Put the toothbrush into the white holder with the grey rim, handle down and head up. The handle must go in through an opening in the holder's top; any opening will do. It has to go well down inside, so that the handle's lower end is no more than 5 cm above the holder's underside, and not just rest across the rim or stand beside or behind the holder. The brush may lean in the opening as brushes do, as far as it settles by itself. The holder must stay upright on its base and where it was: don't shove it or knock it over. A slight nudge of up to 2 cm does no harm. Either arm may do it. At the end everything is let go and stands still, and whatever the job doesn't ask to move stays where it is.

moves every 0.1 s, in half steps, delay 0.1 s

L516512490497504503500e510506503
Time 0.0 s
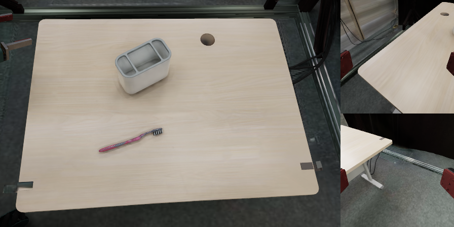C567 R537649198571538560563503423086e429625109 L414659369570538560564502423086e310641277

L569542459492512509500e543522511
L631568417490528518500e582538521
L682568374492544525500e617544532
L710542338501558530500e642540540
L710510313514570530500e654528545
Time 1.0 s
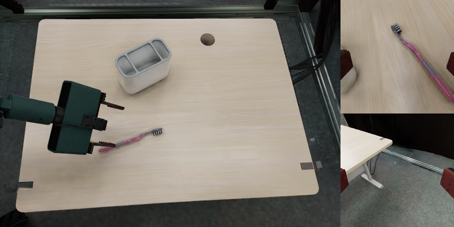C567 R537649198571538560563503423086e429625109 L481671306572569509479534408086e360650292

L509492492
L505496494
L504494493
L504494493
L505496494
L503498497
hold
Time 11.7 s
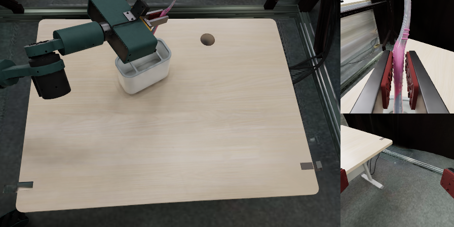C567 R537649198571538560563503423086e429625109 L505637364576530557560500420010e382641309

L472636484e449528461
L472632468500504503491e452524464
L481592470500506503491e467516474
L490538487e486506488
L497504497
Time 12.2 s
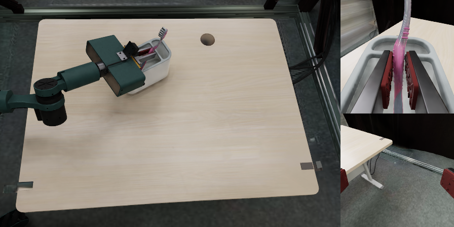C567 R537649198571538560563503423086e429625109 L500664359577531556559500419010e373645303

hold
hold
hold
hold
L498498499500500500517
L497498497500500500517
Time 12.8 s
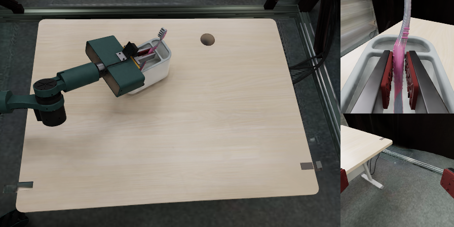C567 R537649198571538560563503423086e429625109 L500663359577531556559500419013e372646302

L485484490500500500509
L474472481
L459460471
L449448464
L452452461
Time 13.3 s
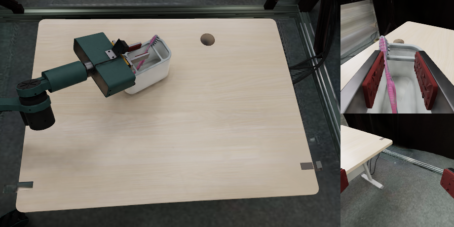C567 R537649198571538560563503423086e429625109 L493655354577530556559501419026e368647299

L456458465
L476480482
L494498495
hold
hold
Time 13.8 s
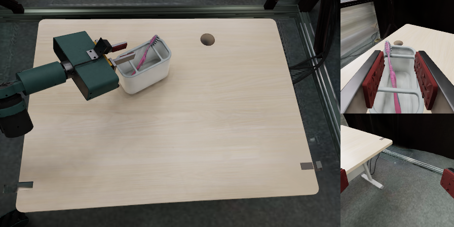C567 R537649198571538560563503423086e429625109 L486648349577530556559500419026e362649296

hold
hold
hold
hold
hold
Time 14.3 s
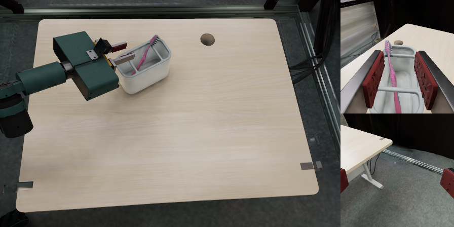C567 R537649198571538560563503423086e429625109 L486648349577531556559500419026e362649296

hold
hold
hold
hold
hold
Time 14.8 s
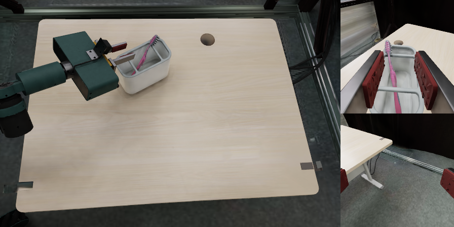C567 R537649198571538560563503423086e429625109 L486648349577531556559500419026e362649296

hold
hold
hold
hold
hold
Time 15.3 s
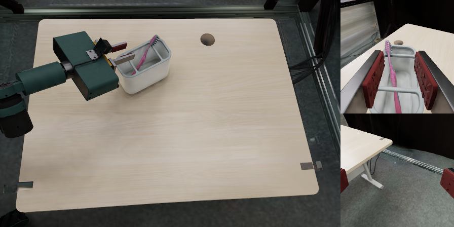C567 R537649198571538560563503423086e429625109 L486648349577531556559500419026e362649296

done
